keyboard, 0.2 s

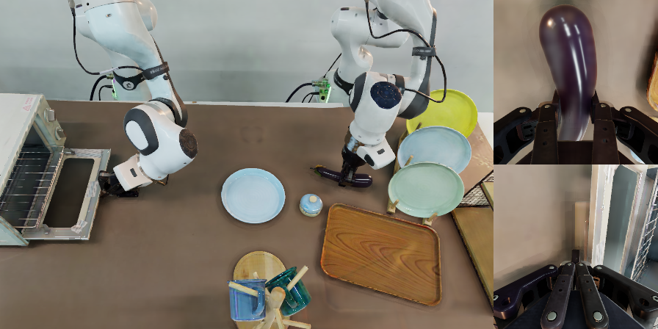R -353 872 516, -73 68 -2, -68 -74 -2, 0. L 336 864 585, 0 100 0, -25 0 -97, 31. Camera 890, 4 81 59, 100 -6 0

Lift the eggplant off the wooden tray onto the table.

R> f5 L> f7 x31
